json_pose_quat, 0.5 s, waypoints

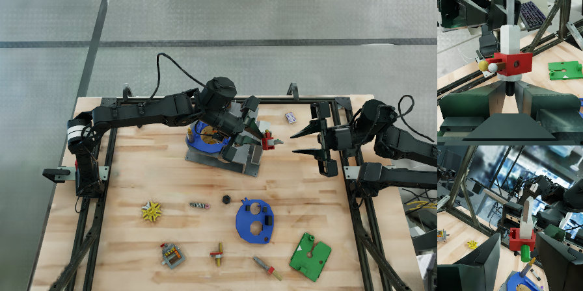R 20 -170 341, -19 98 0, 85 16 51, 31. L 45 -92 300, -33 -86 -38, -88 43 -22, 10. Camera -310 19 1023, 43 1 -90, 0 -100 -1
{"right": {"position": [0.020, -0.170, 0.341], "rotation": [0.409, -0.292, -0.643, -0.578], "gripper": 0.031}, "left": {"position": [0.045, -0.092, 0.300], "rotation": [0.415, 0.387, -0.736, 0.369], "gripper": 0.010}}

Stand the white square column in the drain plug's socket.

{"right": {"position": [0.019, -0.170, 0.341], "rotation": [0.407, -0.292, -0.644, -0.578], "gripper": 0.032}, "left": {"position": [0.036, -0.109, 0.298], "rotation": [0.406, 0.369, -0.730, 0.408], "gripper": 0.000}}
